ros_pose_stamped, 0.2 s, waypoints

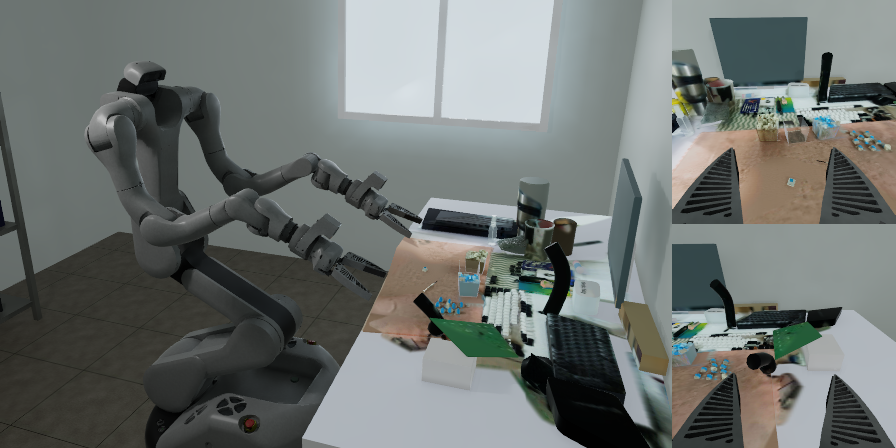R 517 -226 142, 90 0 -44, 0 -100 -1, 119. L 514 220 139, 90 -2 -43, -3 -100 -1, 119. Base. Camera 895 -1564 809, -32 88 -34, 94 34 0
right_pose: {position: {x: 0.5171, y: -0.2264, z: 0.1424}, orientation: {x: -0.847, y: 0.004, z: -0.531, w: 0.005}}
right_gripper: {position: 0.1190}
left_pose: {position: {x: 0.5137, y: 0.2205, z: 0.1388}, orientation: {x: 0.846, y: -0.013, z: 0.533, w: 0.003}}
left_gripper: {position: 0.1191}
base: {forward: 0.0000, left: 0.0000, turn_left: 0.000}

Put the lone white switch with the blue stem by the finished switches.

right_pose: {position: {x: 0.5171, y: -0.2264, z: 0.1423}, orientation: {x: -0.847, y: 0.004, z: -0.532, w: 0.005}}
right_gripper: {position: 0.1188}
left_pose: {position: {x: 0.5136, y: 0.2205, z: 0.1386}, orientation: {x: 0.846, y: -0.013, z: 0.533, w: 0.003}}
base: {forward: 0.0088, left: -0.0045, turn_left: 0.000}
